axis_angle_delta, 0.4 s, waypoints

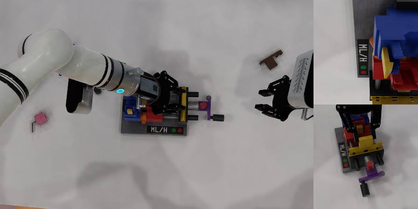R 385 -207 106, 14 48 -87, 97 -26 1, 26. L 381 -27 101, -2 -69 -72, 100 0 -2, 28. Camera 158 9 917, 25 1 -97, 4 -100 0

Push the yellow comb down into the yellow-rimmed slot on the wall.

right position: 0.0 0.0 0.0; rotation: 0.80 -0.54 0.26 0.1; gripper: 2.6
left position: 0.0 -0.1 -0.9; rotation: -0.99 0.00 -0.16 0.1; gripper: 2.2
